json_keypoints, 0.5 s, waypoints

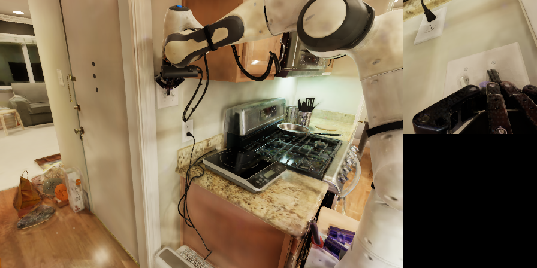R 790 -103 414, 46 -28 -84, 49 87 -1, 0. Camera 134 526 533, 56 -76 -33, -80 -60 3
{"arm": {"points": [735.2, -70.4, 515.4, 785.5, -112.2, 414.2, 795.3, -94.8, 413.9]}}

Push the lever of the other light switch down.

{"arm": {"points": [732.7, -73.3, 496.9, 784.7, -114.6, 396.4, 794.6, -97.0, 396.3]}}
